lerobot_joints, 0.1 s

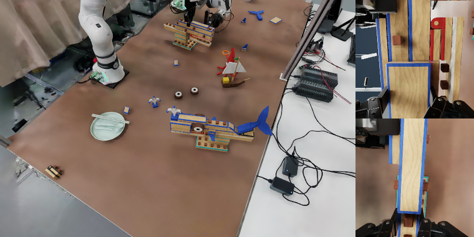R joints 64 17 -1 -112 0 129 61, 276 16 173, 0 0 -100, 4 -100 0, 33. L joints -8 37 -22 -127 -110 109 -103, 404 38 144, -2 -100 0, 0 0 -100, 64. Camera 838 -1160 901, -28 50 -82, 88 48 -1
{"right_j1.pos": 63.7, "right_j2.pos": 17.5, "right_j3.pos": -1.2, "right_j4.pos": -112.3, "right_j5.pos": -0.2, "right_j6.pos": 129.5, "right_j7.pos": 60.9, "right_grip.pos": 37, "left_j1.pos": -7.7, "left_j2.pos": 36.6, "left_j3.pos": -22.2, "left_j4.pos": -127.3, "left_j5.pos": -109.6, "left_j6.pos": 108.7, "left_j7.pos": -102.7, "left_grip.pos": 72}

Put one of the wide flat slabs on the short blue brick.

{"right_j1.pos": 63.6, "right_j2.pos": 19.2, "right_j3.pos": -1.2, "right_j4.pos": -112.1, "right_j5.pos": 0.0, "right_j6.pos": 130.0, "right_j7.pos": 60.8, "right_grip.pos": 0, "left_j1.pos": -8.7, "left_j2.pos": 37.3, "left_j3.pos": -22.9, "left_j4.pos": -126.0, "left_j5.pos": -110.8, "left_j6.pos": 109.9, "left_j7.pos": -102.6, "left_grip.pos": 27}
